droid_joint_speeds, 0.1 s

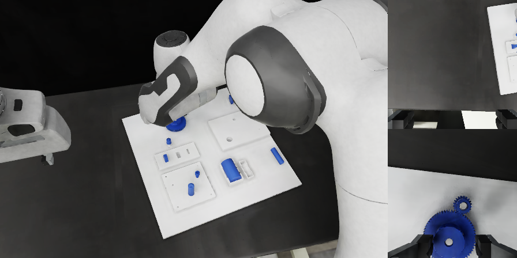R joints 15 36 3 -114 -5 151 50, 578 -58 42, 2 0 -100, 30 -95 1, 42. L joints 0 -38 0 -159 -1 120 44, 328 249 298, -1 -2 -100, 2 -100 2, 78. Camera -8 16 796, 57 -12 -81, -21 -98 0

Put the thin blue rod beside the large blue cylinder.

[-0.29, -0.25, 0.11, -0.42, -0.13, 0.15, -0.71, 0.11, 0.00, 0.00, 0.00, 0.00, 0.00, 0.00, 0.00, 0.00]
